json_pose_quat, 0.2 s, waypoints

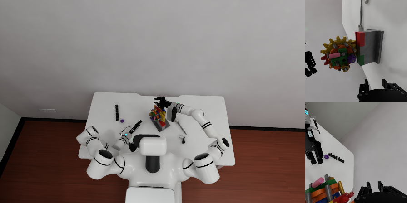R 479 -2 284, 48 79 -38, 64 -2 77, 23. L 374 119 120, 80 -46 -38, -24 34 -91, 40. Camera -157 -18 1373, 50 3 -87, 4 -100 -2
{"right": {"position": [0.479, -0.002, 0.284], "rotation": [0.012, -0.444, -0.701, -0.558], "gripper": 0.023}, "left": {"position": [0.374, 0.119, 0.120], "rotation": [0.322, -0.350, 0.754, -0.453], "gripper": 0.040}}

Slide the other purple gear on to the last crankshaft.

{"right": {"position": [0.461, 0.004, 0.293], "rotation": [0.068, -0.487, -0.667, -0.560]}, "left": {"position": [0.383, 0.140, 0.114], "rotation": [0.317, -0.353, 0.792, -0.384]}}
